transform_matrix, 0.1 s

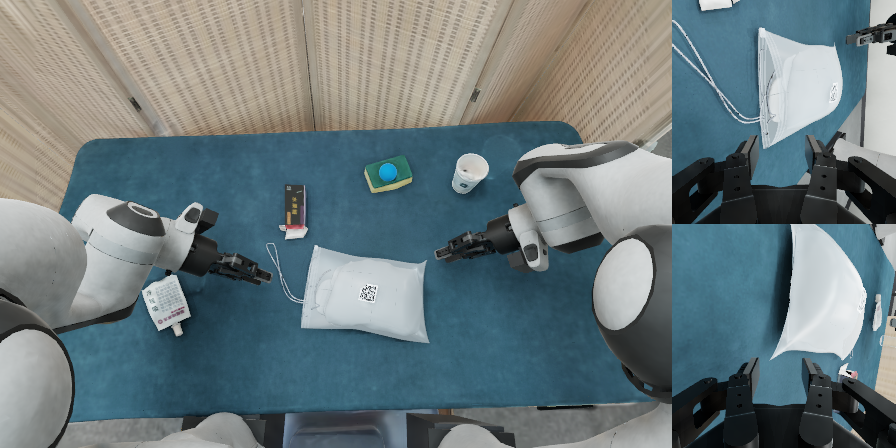R 411 -216 67, -14 74 -65, -12 64 76, 39. L 330 190 119, -13 -78 -61, -10 -60 79, 42. Camera 126 7 872, 40 3 -92, 4 -100 -2
right matrix: -0.982 -0.124 -0.140 0.411 -0.187 0.643 0.743 -0.216 -0.002 0.756 -0.654 0.067; gripper: 0.039
left matrix: 0.987 -0.099 -0.128 0.330 -0.162 -0.604 -0.781 0.190 0.000 0.791 -0.612 0.119; gripper: 0.042

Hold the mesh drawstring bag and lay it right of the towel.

right matrix: -0.982 -0.123 -0.142 0.411 -0.188 0.631 0.753 -0.211 -0.003 0.766 -0.643 0.058; gripper: 0.040
left matrix: 0.987 -0.099 -0.129 0.330 -0.163 -0.603 -0.781 0.190 0.000 0.791 -0.611 0.120
